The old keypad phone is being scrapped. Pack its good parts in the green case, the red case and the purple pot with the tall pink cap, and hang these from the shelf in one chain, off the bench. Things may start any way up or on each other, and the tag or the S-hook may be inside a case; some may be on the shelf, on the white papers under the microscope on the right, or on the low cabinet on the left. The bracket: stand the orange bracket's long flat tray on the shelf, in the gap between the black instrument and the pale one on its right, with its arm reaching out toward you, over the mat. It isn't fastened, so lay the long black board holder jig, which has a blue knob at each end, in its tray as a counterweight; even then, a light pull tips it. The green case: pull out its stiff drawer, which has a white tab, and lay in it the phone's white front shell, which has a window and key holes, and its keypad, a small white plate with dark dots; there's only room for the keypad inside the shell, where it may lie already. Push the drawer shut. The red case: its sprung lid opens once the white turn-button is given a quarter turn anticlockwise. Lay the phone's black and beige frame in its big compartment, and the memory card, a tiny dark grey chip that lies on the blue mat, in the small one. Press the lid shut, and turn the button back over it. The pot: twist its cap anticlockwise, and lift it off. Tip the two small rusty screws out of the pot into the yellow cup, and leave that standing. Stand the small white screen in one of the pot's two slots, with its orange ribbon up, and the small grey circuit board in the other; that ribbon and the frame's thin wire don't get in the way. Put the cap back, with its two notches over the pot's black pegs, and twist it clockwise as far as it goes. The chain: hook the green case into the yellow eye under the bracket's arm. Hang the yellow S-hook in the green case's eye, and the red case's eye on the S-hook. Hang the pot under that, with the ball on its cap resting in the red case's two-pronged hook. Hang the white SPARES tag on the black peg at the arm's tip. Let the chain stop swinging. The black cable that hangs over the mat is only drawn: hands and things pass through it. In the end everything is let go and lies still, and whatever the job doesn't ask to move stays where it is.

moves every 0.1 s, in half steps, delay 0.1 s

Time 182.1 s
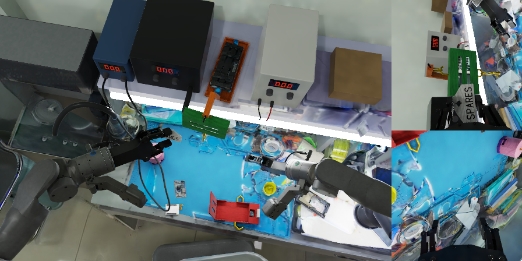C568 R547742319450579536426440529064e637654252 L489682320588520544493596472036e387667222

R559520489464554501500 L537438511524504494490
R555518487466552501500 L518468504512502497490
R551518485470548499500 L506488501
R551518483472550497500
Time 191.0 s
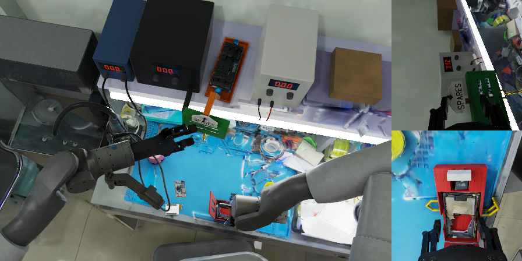C568 R529771289494599511489511401060e595656292 L501678316592522533482597485053e390672231

L494602458495530553460
L504618459495522551460
L510628457494518549469
L514630457494518545488e528542540
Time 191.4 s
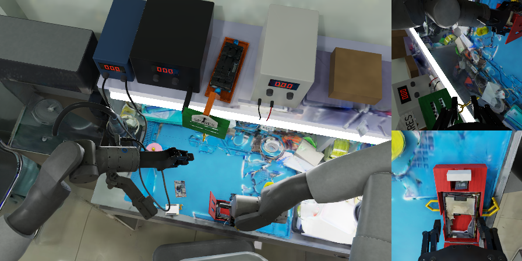C568 R529771289494599511489511401060e595656292 L499701307581556515445583488017e392673237

L508628451494526545500e534548545
L503628447494532545500
L509622447501532552500
L523614444505532556500
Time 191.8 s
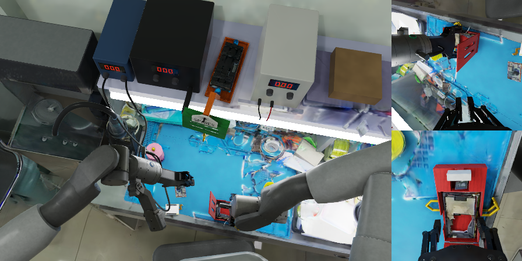C568 R529771289494599511489511401060e595656292 L499729298557582500418557499010e399680247

L536576453504524540500
L535548465502514526500e546492558
L517522484503506514500e521482534
L504506496503504506500
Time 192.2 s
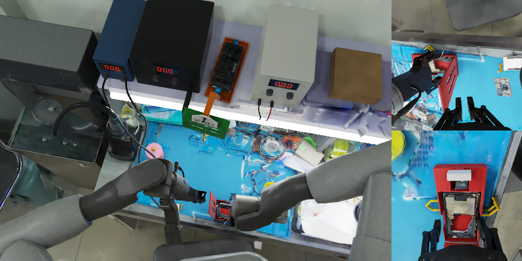C568 R529771289494599511489511401060e595656292 L504743290533594496407534512010e409683258

hold
hold
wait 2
R500482498
R502464496
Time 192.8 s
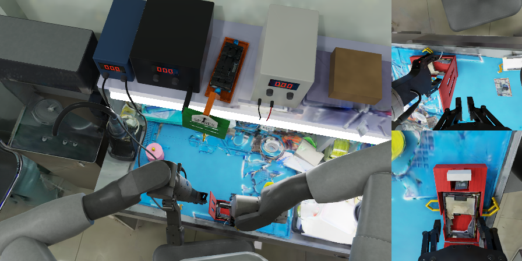C568 R529771288494599511489510401060e595656291 L505744290532595496406532514010e409681260

R512454501498500502500 Le495470511
R524450502498502500500 Le495460512
R563464504496504496480 L514496501
R593478502493504495480 L536492497
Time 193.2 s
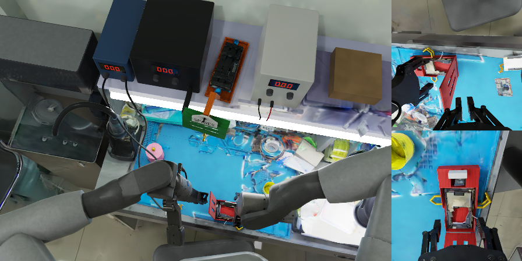C568 R534762288494599509488508401056e601650288 L505744290532595497406532514010e410677262

R612488494491506493487 L562492494
R611490486489504493500 L576498493500500498500e553480549
R583498486489504495500 L575512491499500494500e550480546
R556502493492504497500e548508459 L562526496
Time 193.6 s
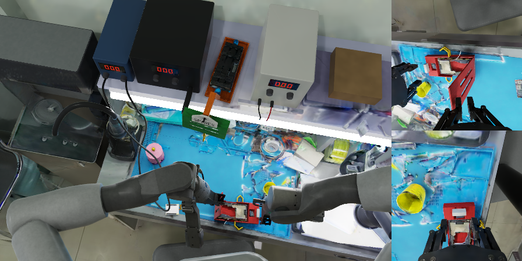C568 R554760285498600502487502401040e615644279 L518743288534594496407534513010e418677269

R526502498e535522471 L556542493498500496500
R508502497 L557550489497500494500
L545564490497500494500e535526509
L539572488497500494500e530530503
